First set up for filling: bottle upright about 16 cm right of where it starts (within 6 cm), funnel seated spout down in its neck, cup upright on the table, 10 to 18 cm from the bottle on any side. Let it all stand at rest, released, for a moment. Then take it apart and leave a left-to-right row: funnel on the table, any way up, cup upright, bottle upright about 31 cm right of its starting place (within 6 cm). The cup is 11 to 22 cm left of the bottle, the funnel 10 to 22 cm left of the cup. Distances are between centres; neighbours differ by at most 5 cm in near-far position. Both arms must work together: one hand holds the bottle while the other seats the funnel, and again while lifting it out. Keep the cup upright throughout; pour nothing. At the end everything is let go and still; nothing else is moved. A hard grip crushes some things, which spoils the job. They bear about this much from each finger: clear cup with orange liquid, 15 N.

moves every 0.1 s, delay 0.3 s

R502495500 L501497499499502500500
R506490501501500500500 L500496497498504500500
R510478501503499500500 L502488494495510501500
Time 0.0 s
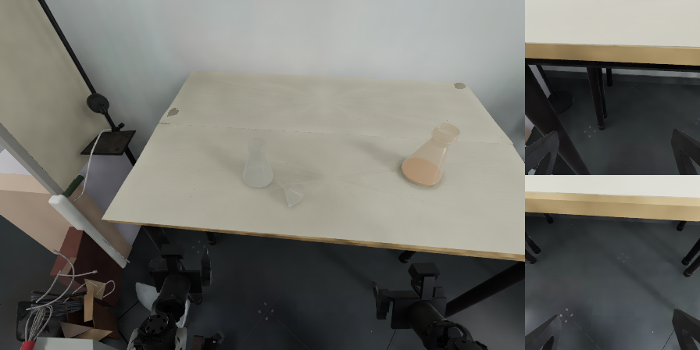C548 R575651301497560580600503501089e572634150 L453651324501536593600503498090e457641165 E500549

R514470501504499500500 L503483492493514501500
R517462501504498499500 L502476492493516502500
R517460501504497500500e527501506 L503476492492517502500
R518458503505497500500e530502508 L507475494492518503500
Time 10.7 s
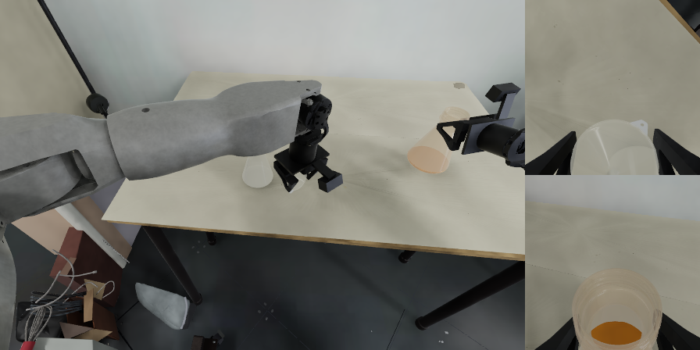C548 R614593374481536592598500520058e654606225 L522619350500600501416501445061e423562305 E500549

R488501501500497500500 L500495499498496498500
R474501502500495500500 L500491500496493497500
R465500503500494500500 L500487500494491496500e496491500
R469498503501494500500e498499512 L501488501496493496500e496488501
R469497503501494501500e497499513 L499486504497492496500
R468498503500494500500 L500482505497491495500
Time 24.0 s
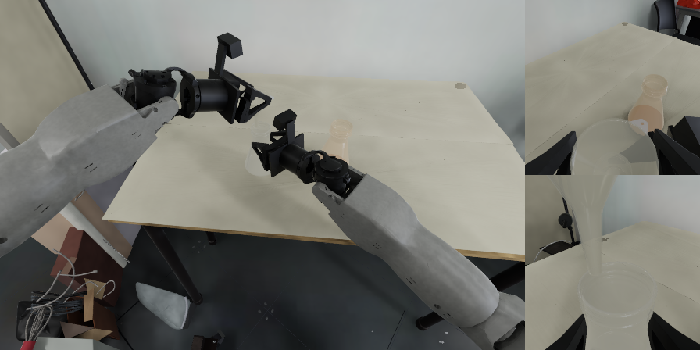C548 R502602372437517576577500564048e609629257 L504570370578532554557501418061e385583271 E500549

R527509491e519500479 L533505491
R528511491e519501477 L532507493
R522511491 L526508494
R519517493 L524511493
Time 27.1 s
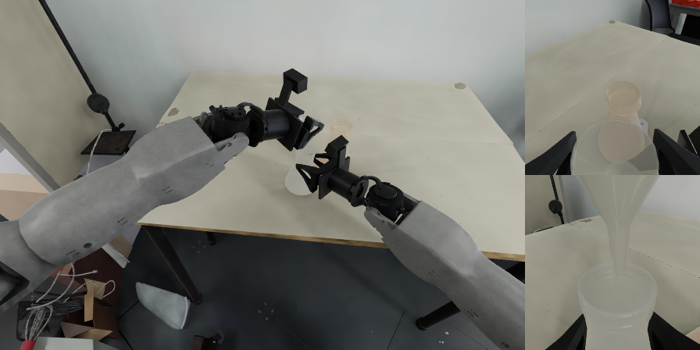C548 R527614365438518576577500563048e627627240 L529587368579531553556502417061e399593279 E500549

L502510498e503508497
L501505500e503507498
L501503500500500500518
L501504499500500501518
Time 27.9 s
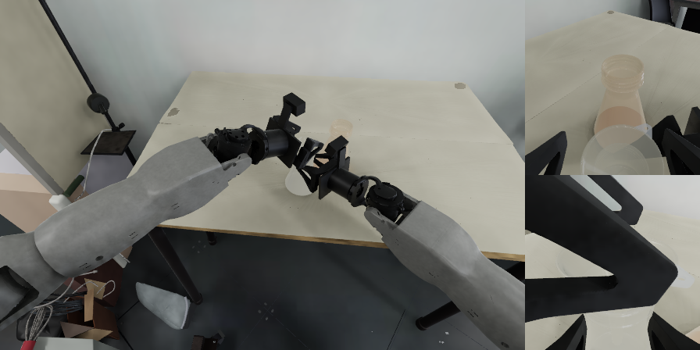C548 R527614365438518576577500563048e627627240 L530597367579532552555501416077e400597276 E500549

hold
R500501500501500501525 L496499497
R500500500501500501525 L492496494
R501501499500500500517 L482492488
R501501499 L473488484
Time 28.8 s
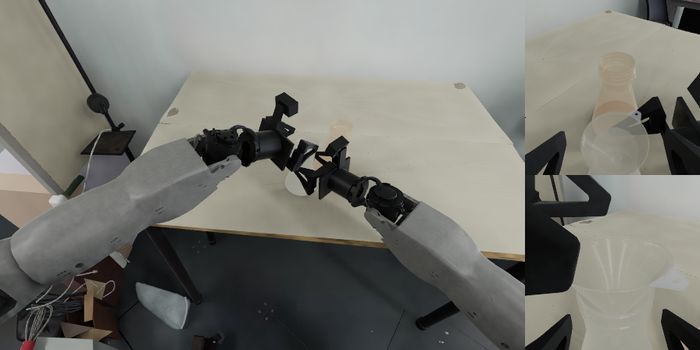C548 R527614364437517576577500564071e628627239 L523593362579532552555501416078e393595272 E500549

R512498486 L498500498
R509499489 L499500498
R507499491 L498500499
R506498493
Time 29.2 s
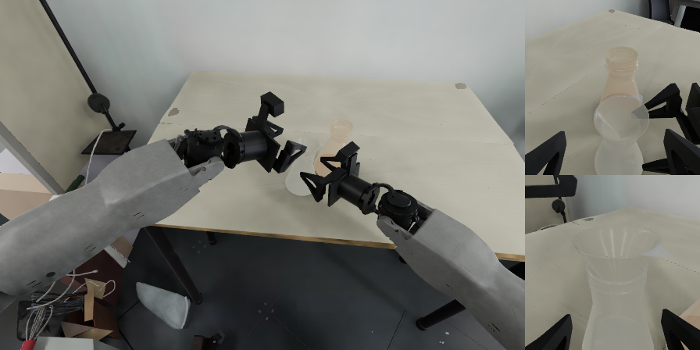C548 R532613358437518576577500564071e632625234 L518592360578533553555501417078e389593269 E500549

R505497494
R506498495
R506498495
R505499494
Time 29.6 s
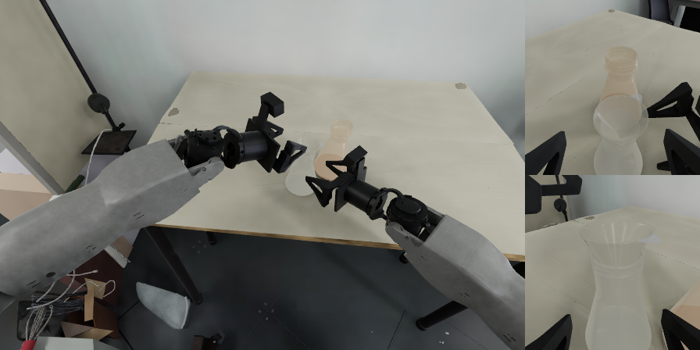C548 R534613355437518575577500564071e635624231 L519592360579533552555501417078e389593269 E500549

R503499496
R501499499
hold
hold
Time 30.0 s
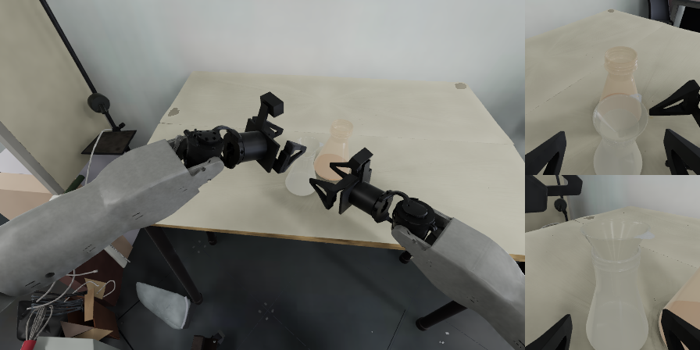C548 R536612353437518576577500564071e637623229 L518592360579533552555501417078e389593269 E500549

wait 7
R498499504 L504503500501501500500
R495499509 L507507501
R488500519 L514511505
R482501526 L521513509
R479502525 L526514511
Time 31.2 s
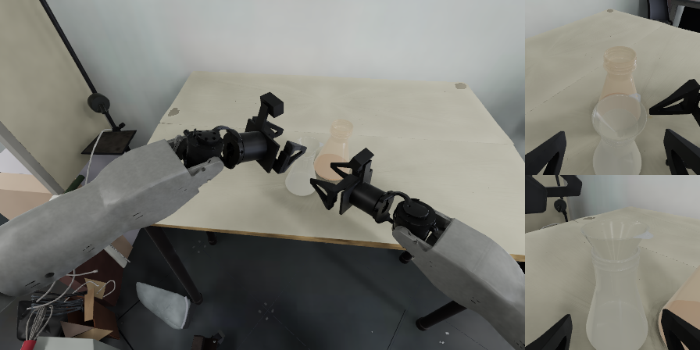C548 R536612355437517576577500564071e636624231 L519592360579533552555502416078e390593269 E500549

R480500522 L527509513
R487500514 L519504512
R492501508 L513501509
R496501502499500499495 L506499505501500499495
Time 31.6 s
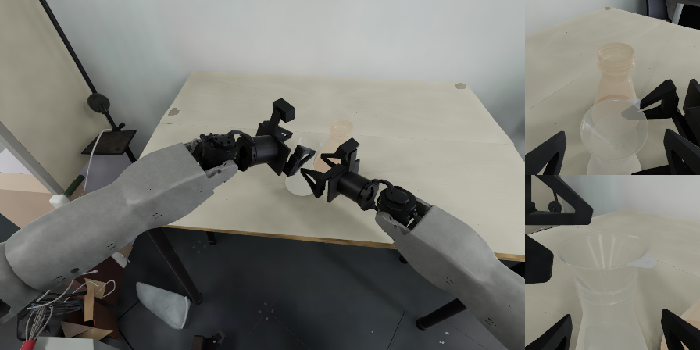C548 R530613363438517577578500563071e630626237 L525597362579533551554501416078e394596272 E500549

R498501500499500499495 L502497504502499499495e504504501
R499502499499500500492 L501498502501499500492
R499501499500499500492 L502500500500500500492
R499501499500499500492 L502499501501500500492
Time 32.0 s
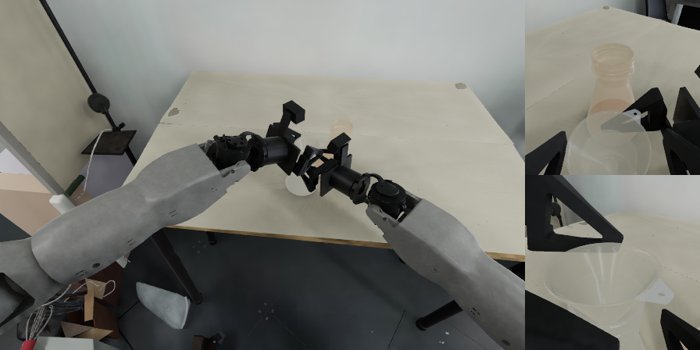C548 R528613366438518576578500563067e627627241 L530599364580533551554500416073e399598275 E500549

R500501500500500500492 L502500501501500500492
R499501500500500500492 L501499501500500500492
R499501499500500500492 L501499500500500500492
R500500500500500500492 L500500501500500500495
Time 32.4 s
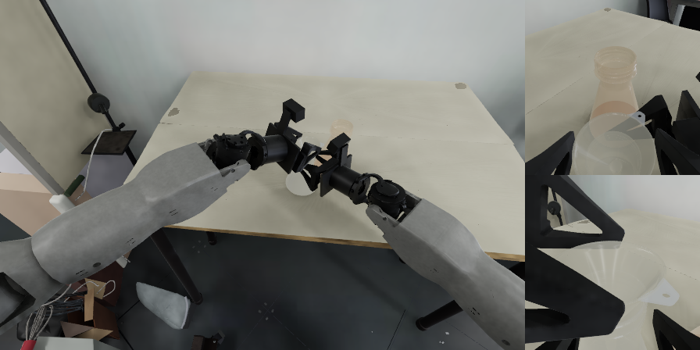C548 R528613366438518576578500563055e627627241 L530599365579532551554501416061e399598275 E500549

R501500501500500500492 L500500501500500500495
R500500500500500500492 L500500500500500500506
R500501500500500500495
R500501500500500500495
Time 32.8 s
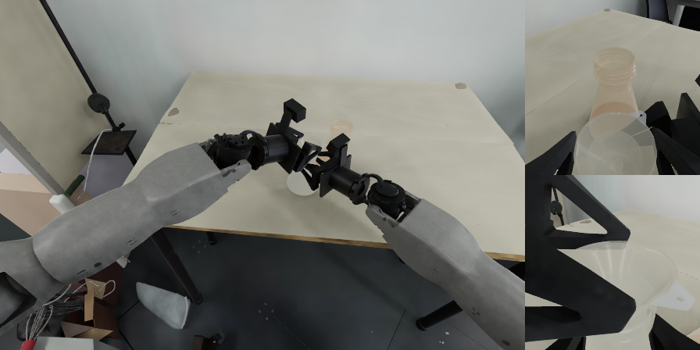C548 R527613366437518576577500563047e627627241 L530598365580532551554501416061e399598275 E500549

R500500500500500500506 L500494500
L500488500
L500476500
L499466500
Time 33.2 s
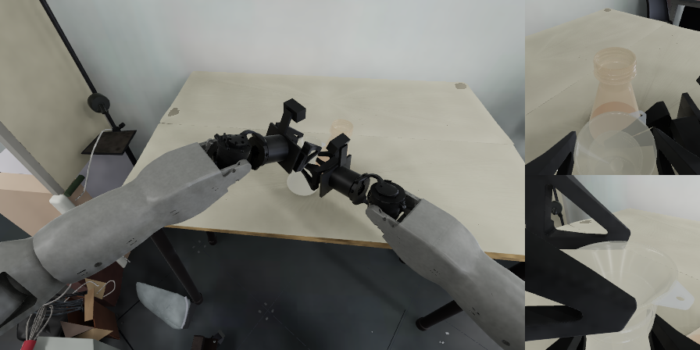C548 R527613366437518576577500563047e627627241 L530598365580532551554501416061e399598275 E500549

L500468500
L498467503501500501500e503493508
L497468504499500502500e503491510
L500474501
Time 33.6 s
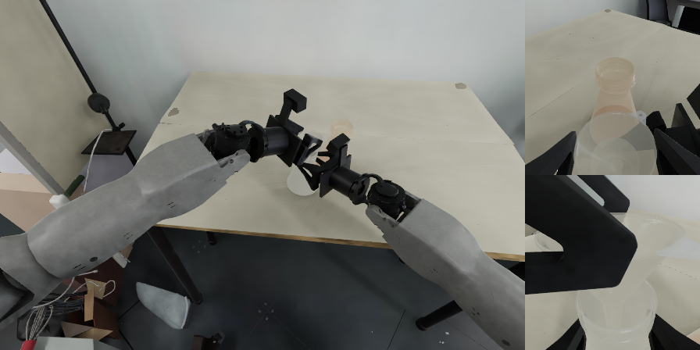C548 R527613366437518576577501564047e627627241 L530591365579533551554500416061e399597276 E500549

R501499500 L493481510498502506500
R500498500 L484487519495502510500
R501494495 L476489530494502513500
R503490490500501500500 L474495533494502514500e496455520
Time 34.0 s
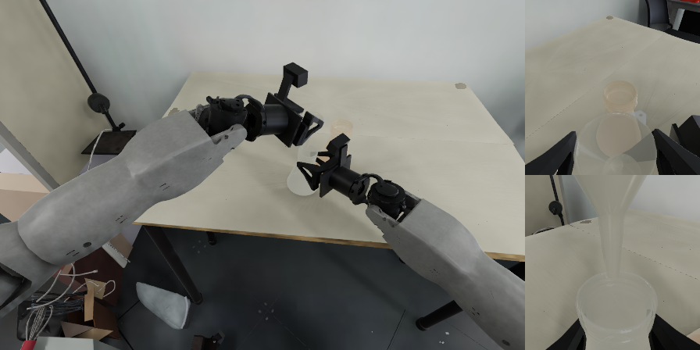C548 R527613366437518576577501564047e627627241 L529582366579536550554501416061e400592280 E500549

R502490488 L479498527496501512500e495458516
R511491481500502500500e507502482 L481510521494501513500e497461514
R519492475500504500500e513501473 L480514519493502514500
R516495475500503500500 L484513516495501512500
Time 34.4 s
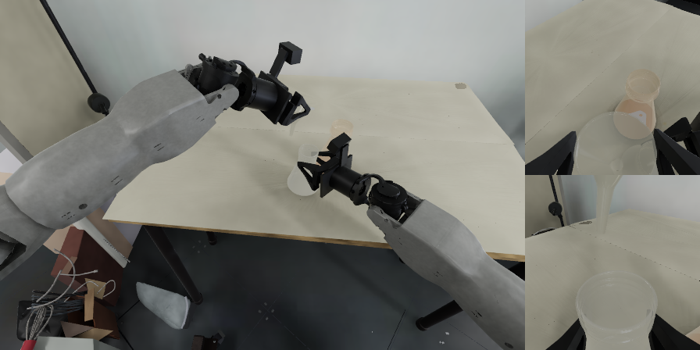C548 R528610363438517577578501563047e628627238 L521580376572554543550503413061e400580287 E500549

R521501479499502499500 L491514510497501510500
R528501482499503500500 L498523502495502510500e504475510
R536499483500505500500 L500528499494503512500e506472512
R522502488 L499517500496502508500e504474509
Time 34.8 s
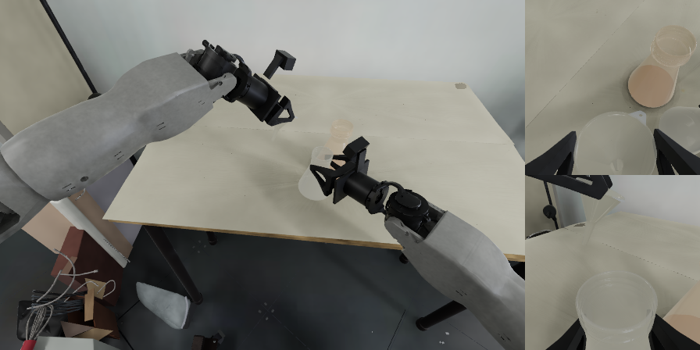C548 R534608356442518579581500559047e632626231 L515588381563568537548502412061e400570291 E500549

R521504492499502500500 L497509505498501507500
R527500496500503500500 L498514503496501509500
R536499497500504500500 L498526502495502512500
R525502497e510494485 L501521499496502508500e510480510
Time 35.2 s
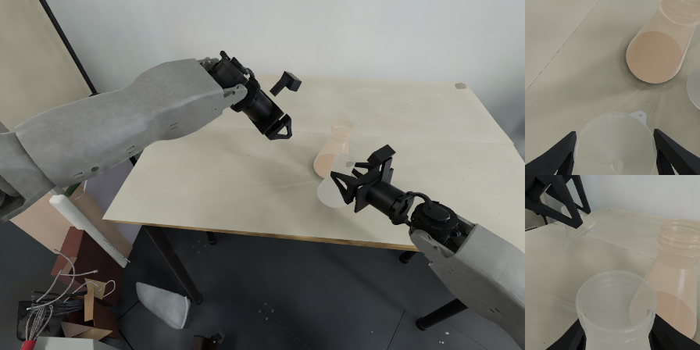C548 R546608352447518583584501554047e640622222 L515600380554579528544502410061e403562295 E500549

R522502503500502500500e504497489 L502519499496502507500e510479510
R524501508500502501500 L498522501496502509500
R532502511500503500500 L498519506497502510500
R525501508 L502513501497501507500
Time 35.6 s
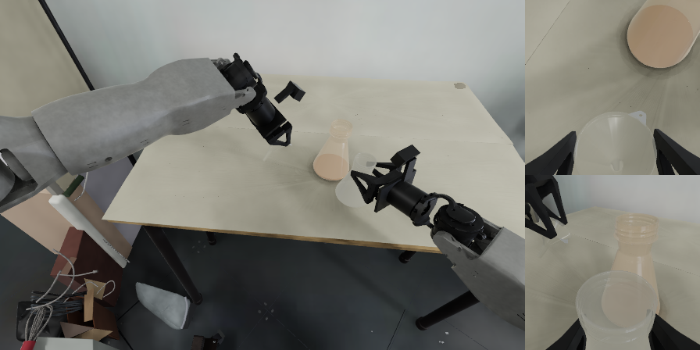C548 R559607352452518586587500549047e645618217 L513612378543588520541500409061e407557299 E500549

R521500512500502500500 L503515500497501505500
R521499518500503501500 L500519500497501505500
R526500524500504501500 L498522502497501507500
R516498516 L500514500498501505500
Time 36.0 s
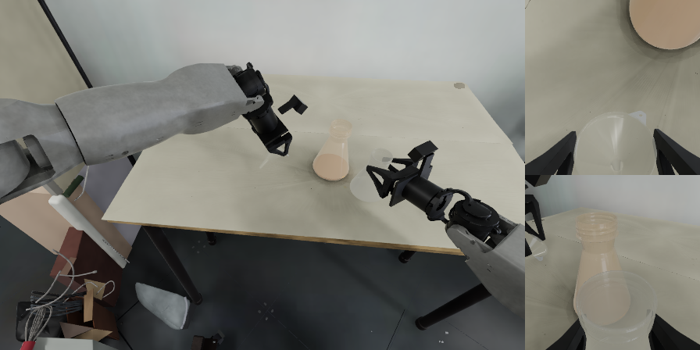C548 R570608356455518587589499546047e646617216 L513618380535592516540501408061e412554302 E500549

R515498518e495504508 L505509501
R516502522501501500500e493506511 L504511502
R517503522 L502513502
R513504517 L504513502e506515501
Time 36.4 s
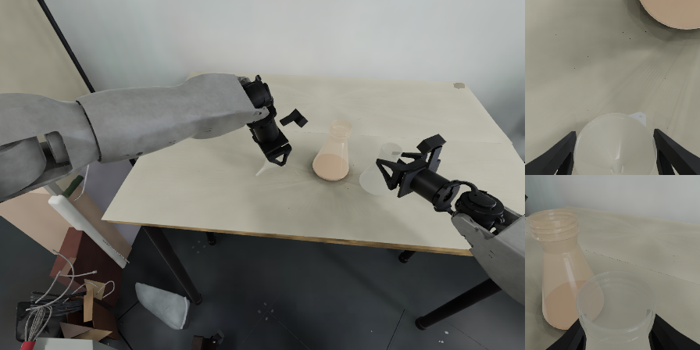C548 R577609363458518589590500543047e646617219 L513625380528595513539501408061e416553304 E500549

R509507514 L507515501e507518501
R506507510 L504518498
R503508505 L503513497
R499505500499500500532 L501509497499500501523
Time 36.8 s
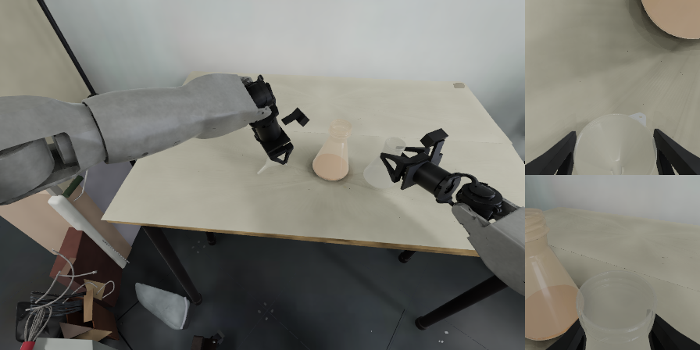C548 R583612370460518590591500541047e644618221 L514626382529595515539502408061e417554304 E500549

R497503499499499500532 L500507498499500501523
R498501499500500500521 L500505498499500500515
hold
R498500499
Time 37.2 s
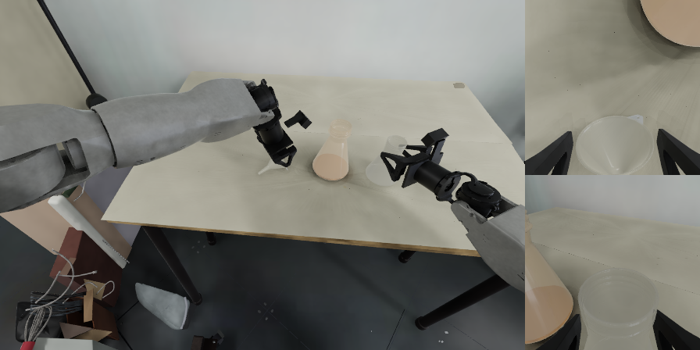C548 R585613373460518590591500541075e644618223 L515629382529595514539502408081e419557305 E500549

R498499499
hold
R502499494 L498495499
R504498489 L496488498
R508498477 L491476497501500499500
R514495471 L487467495501500497500
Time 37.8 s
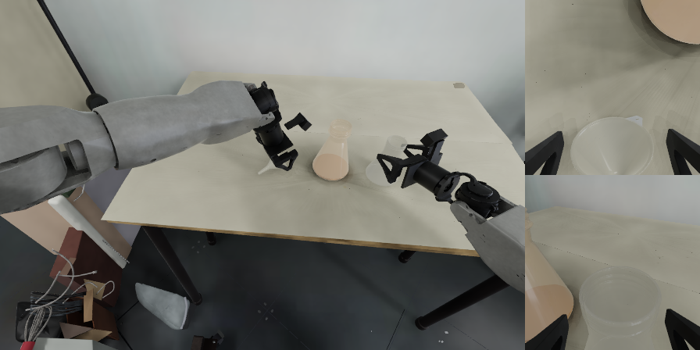C548 R584614372460518590591500541077e645618221 L515630382529595514539502408082e418557304 E500549

R513497475 L486469499502500498500
R509502478 L487473500503499496500
R507500480e507494480 L490479498502500496500
R505499480e505495480 L492482495501500495500
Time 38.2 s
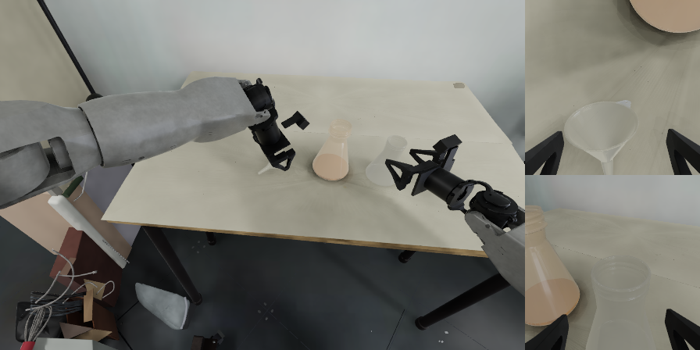C548 R588611364460517590591500541077e648616215 L512625379530594513538500408082e415555303 E500549

R505501483 L491486498502500496500
R503501486 L492490498502500497500
R502501491 L495492498
R502499493 L498493499
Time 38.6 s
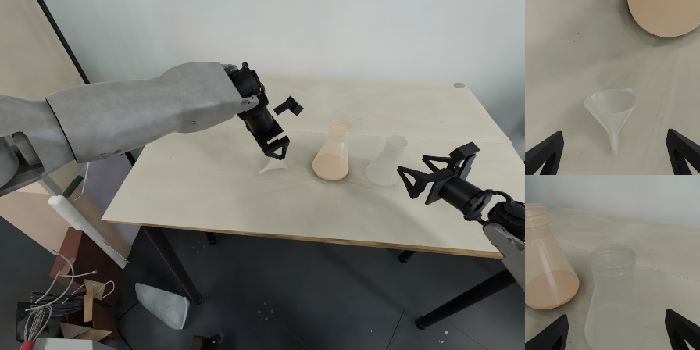C548 R592610358461517590592500540077e651613207 L509616379535592516539501408082e409552300 E500549

R501498493 L498494499501500498500
R502496493 L497494499
R502500492 L496493500501499498500
R502500492 L496494500501500498500
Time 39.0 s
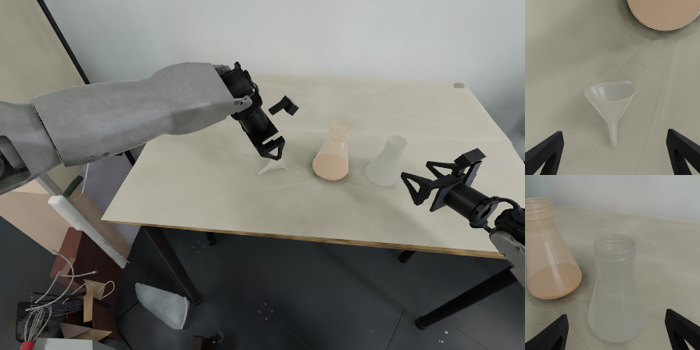C548 R593610354461518590592500540077e652611203 L507615377537591516538500408082e406552298 E500549

R500500494 L498495499
R499500497 L498497500
hold
hold
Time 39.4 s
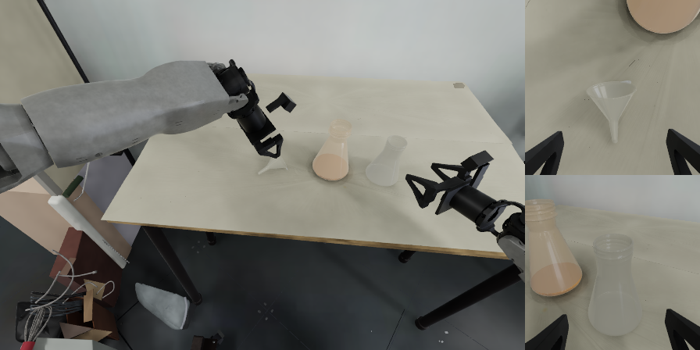C548 R594610351461518590592500540077e653609201 L506613378539590517539501408082e404552297 E500549

R499498500
hold
hold
hold
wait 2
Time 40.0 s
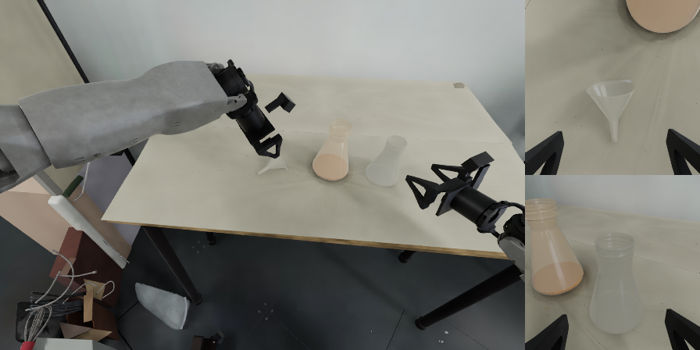C548 R594611351461518590592500540077e654609200 L506613378539590517539501408082e404552297 E500549

hold
hold
hold
hold
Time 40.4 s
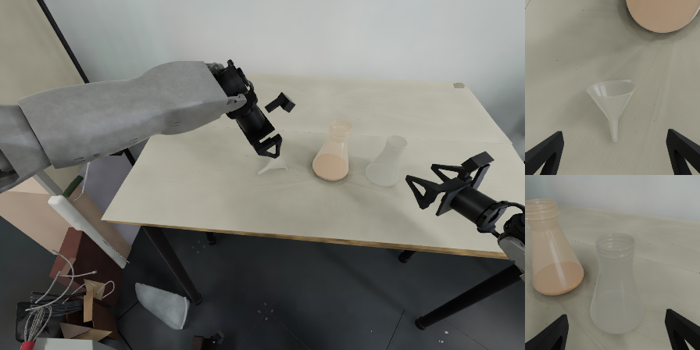C548 R594610351460518590592500540077e654609200 L506613377539590517539501408082e403552297 E500549

hold
hold
hold
hold
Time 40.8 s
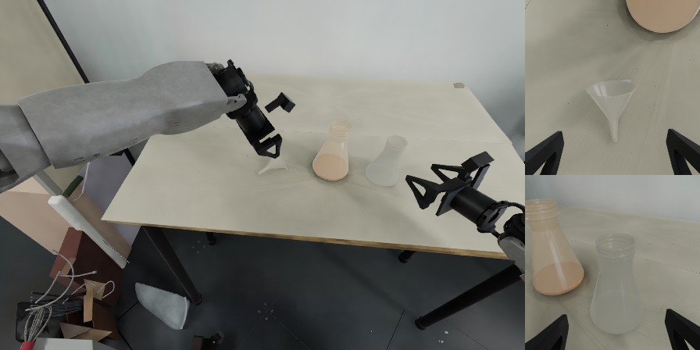C548 R594610351460518590592500540077e654609200 L506613377539590517539501408082e403552297 E500549

hold
hold
hold
hold
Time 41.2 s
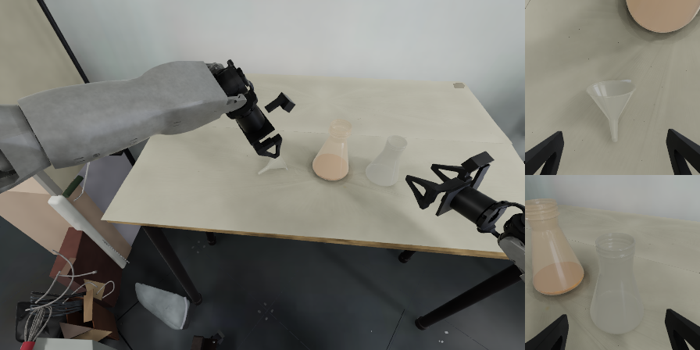C548 R594610351460518590592500540077e654609200 L506613377539590517539501408082e403552297 E500549

done
